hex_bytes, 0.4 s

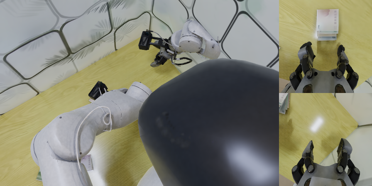R 65 952 515, -49 86 13, 25 0 97, 83. L -101 992 311, -37 90 22, 51 0 86, 77. Camera 1049, 0 94 35, 100 0 0

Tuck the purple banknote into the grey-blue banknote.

8008008008008008004DF7D85656BC7357E29CF5D2
